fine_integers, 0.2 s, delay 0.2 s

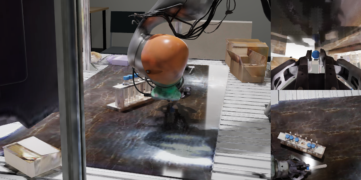R 412 -8 25, 2 -83 -56, 100 3 0, 18. Camera 248 1313 434, 21 -94 -28, -98 -22 0
41198,-820,2531,15995,16508,-8594,1827

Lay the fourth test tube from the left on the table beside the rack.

41382,-981,2108,15981,16455,-8587,0
